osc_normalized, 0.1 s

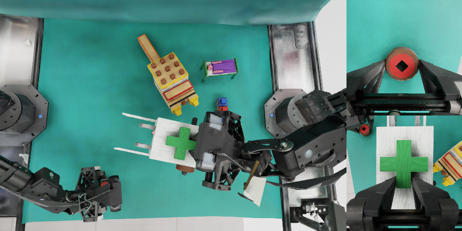R -117 -87 301, 14 58 -81, 98 -19 3, 22. L -240 170 26, 3 -26 -97, -99 -11 0, 51. Camera -145 -12 826, 18 -5 -98, 0 -100 5

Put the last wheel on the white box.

[-0.009, -0.008, -0.004, -0.015, -0.037, 0.077, 1.00, 0.024, -0.005, 0.063, -0.032, 0.029, 0.005, 0.70]
